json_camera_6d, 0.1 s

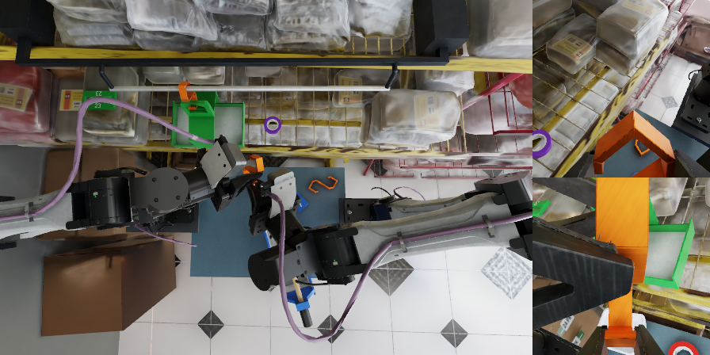R -26 17 550, -53 -68 50, 84 -33 44, 13. L -30 -21 507, 84 -31 45, 47 83 -29, 38. Camera 775, -2 -13 -99
{"right": {"position": [-0.026, 0.017, 0.550], "rotation": [0.138, -0.654, -0.744, 0.837, -0.325, 0.441], "gripper": 0.013}, "left": {"position": [-0.030, -0.021, 0.507], "rotation": [0.287, -0.460, -0.840, 0.469, 0.833, -0.295], "gripper": 0.038}}

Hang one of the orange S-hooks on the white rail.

{"right": {"position": [-0.027, 0.017, 0.548], "rotation": [0.144, -0.653, -0.744, 0.834, -0.325, 0.446], "gripper": 0.000}, "left": {"position": [-0.030, -0.021, 0.507], "rotation": [0.290, -0.460, -0.839, 0.469, 0.833, -0.294], "gripper": 0.056}}
